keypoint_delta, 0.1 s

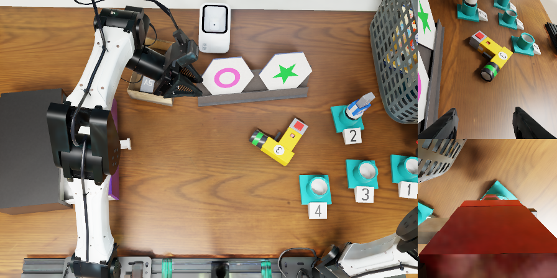R 536 690 243, 16 98 14, 60 2 -80, 76. L -16 712 375, 85 48 -20, -5 -30 -95, 42. Camera 900, 2 94 33, 100 -2 0

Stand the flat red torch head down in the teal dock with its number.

R502504500524502463473500528 L500500500500499496500501504
